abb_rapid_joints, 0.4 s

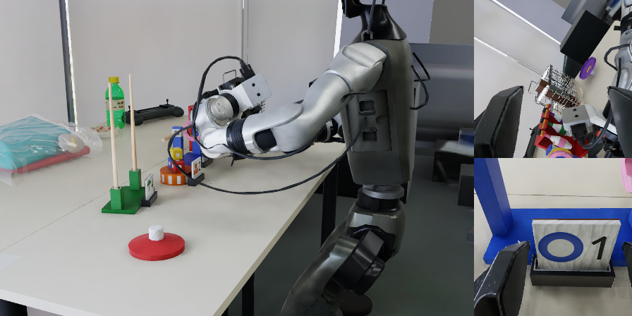R joints -28 -18 44 9 37 4 -42, 379 -52 35, 97 7 -24, 7 -100 -1, 57. L joints -34 61 -38 17 -62 -76 -78, 221 99 207, -11 -99 8, -50 -1 -86, 52. Camera -159 1178 400, 34 -90 -27, -93 -35 0
T_ROB_R: MoveAbsJ [-27.7,-17.7,43.5,9.0,37.0,3.6,-41.6], vmax, fine, tool0;
T_ROB_R: g_MoveTo 57.2;
T_ROB_L: MoveAbsJ [-34.4,61.5,-38.0,17.1,-62.0,-75.6,-78.3], vmax, fine, tool0;
T_ROB_L: g_MoveTo 52.3;

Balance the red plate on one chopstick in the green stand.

T_ROB_R: MoveAbsJ [-19.6,-21.5,45.5,-8.4,36.8,7.2,-49.7], vmax, fine, tool0;
T_ROB_R: g_MoveTo 57.8;
T_ROB_L: MoveAbsJ [-16.0,64.7,-27.4,8.0,-37.7,-70.8,-43.3], vmax, fine, tool0;
T_ROB_L: g_MoveTo 41.2;
